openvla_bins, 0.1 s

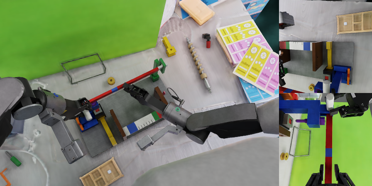R -38 -16 806, -84 -50 21, -3 -35 -94, 23. L -167 56 774, 31 16 94, -82 55 17, 25. Camera 928, 0 -34 -94

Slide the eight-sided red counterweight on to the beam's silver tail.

137 132 125 128 128 128 81 125 128 119 128 128 128 95
